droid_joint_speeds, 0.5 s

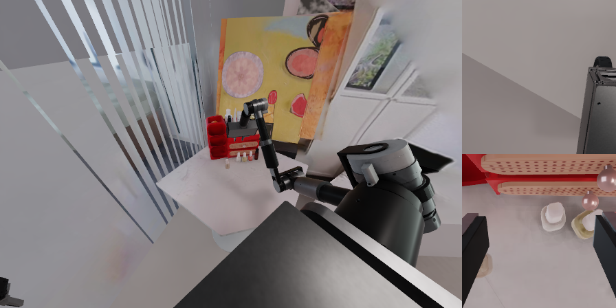R joints 136 -71 -81 -95 1 113 12, 654 -548 212, 43 -25 -87, -50 -87 0, 39. L joints -117 -88 102 -112 -11 139 -19, 533 416 147, -2 0 -100, 1 -100 0, 82. Torso joints 523. Base. Head -40 41. Camera 123 -49 722, 58 -48 -65, -64 -77 0

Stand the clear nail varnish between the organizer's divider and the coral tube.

[-0.20, -0.25, -0.22, -0.01, -0.17, -0.21, 0.28, 0.45, 0.00, 0.00, 0.00, 0.00, 0.00, 0.00, 0.00, 0.00, 0.000, 0.000, 0.000, 0.000, 0.00, 0.00]
